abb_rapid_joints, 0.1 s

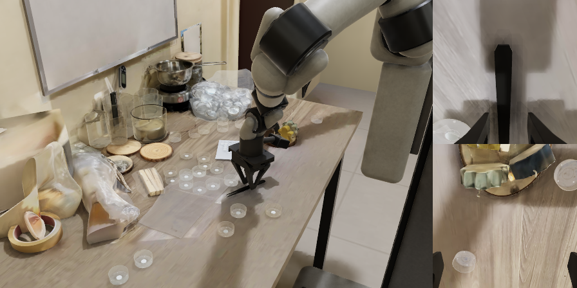R joints -55 73 -75 -142 -6 58 -58, 297 -180 136, -2 1 -100, 100 -1 -2, 89. L joints -59 60 -98 -122 -19 33 -47, 273 160 20, 0 0 -100, -89 46 1, 27. Camera -43 956 611, 40 -77 -49, -89 -46 0
T_ROB_R: MoveAbsJ [-55.0,73.3,-74.5,-142.3,-5.6,58.1,-58.4], vmax, fine, tool0;
T_ROB_R: g_MoveTo 89.3;
T_ROB_L: MoveAbsJ [-59.5,60.3,-98.4,-121.9,-18.8,33.1,-46.8], vmax, fine, tool0;
T_ROB_L: g_MoveTo 26.9;

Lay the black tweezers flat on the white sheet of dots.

T_ROB_L: MoveAbsJ [-58.8,59.7,-98.5,-121.3,-19.6,33.3,-45.7], vmax, fine, tool0;
T_ROB_L: g_MoveTo 26.8;
